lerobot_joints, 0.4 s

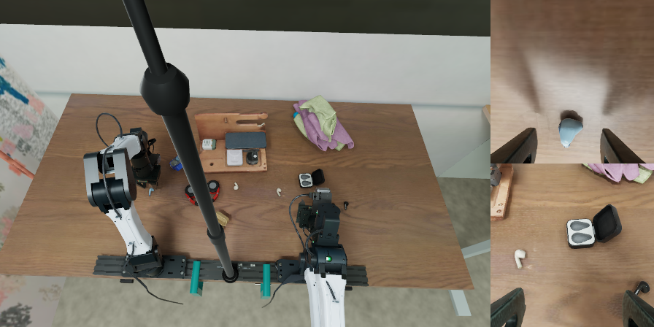R joints 0 9 18 -42 0 0, 194 -255 147, 83 -3 -56, -3 -100 2, 63. L joints 12 111 68 -56 -3 14, 292 325 31, -14 2 -99, -3 -100 -1, 42. Camera -152 -36 1001, 49 0 -87, 3 -100 1
{"right_j1.pos": -0.2, "right_j2.pos": 9.3, "right_j3.pos": 17.5, "right_j4.pos": -42.1, "right_j5.pos": 0.2, "right_j6.pos": -0.5, "right_grip.pos": 69, "left_j1.pos": 11.8, "left_j2.pos": 111.0, "left_j3.pos": 68.3, "left_j4.pos": -55.5, "left_j5.pos": -2.8, "left_j6.pos": 14.3, "left_grip.pos": 46}

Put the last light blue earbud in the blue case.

{"right_j1.pos": -0.2, "right_j2.pos": 9.3, "right_j3.pos": 17.5, "right_j4.pos": -42.1, "right_j5.pos": 0.2, "right_j6.pos": -0.5, "right_grip.pos": 69, "left_j1.pos": 11.8, "left_j2.pos": 112.3, "left_j3.pos": 66.3, "left_j4.pos": -53.8, "left_j5.pos": -2.8, "left_j6.pos": 15.3, "left_grip.pos": 47}
